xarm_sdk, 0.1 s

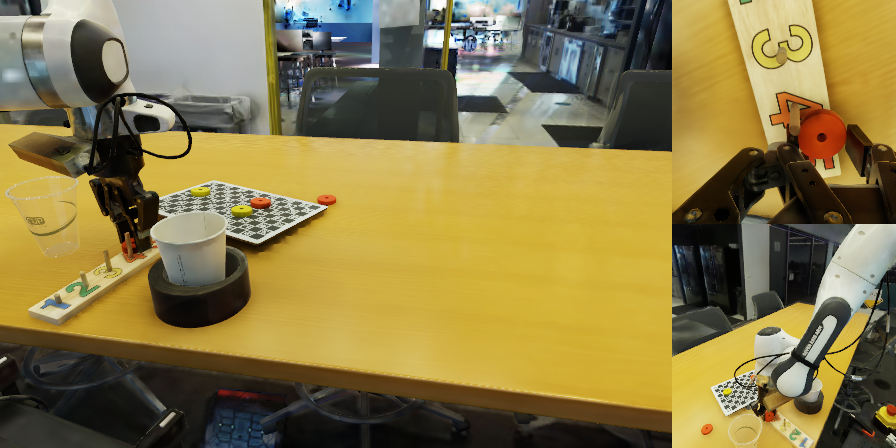R 443 158 25, 0 0 -100, 22 98 0, 37. Camera -8 -364 349, 83 34 -44, 38 -93 -1
arm.set_servo_cartesian([443.3, 157.9, 24.7, 180.0, 0.1, 167.4])
arm.set_gripper_position(375)

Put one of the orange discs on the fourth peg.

arm.set_servo_cartesian([442.4, 158.6, 31.3, 180.0, 0.1, 167.3])
arm.set_gripper_position(0)
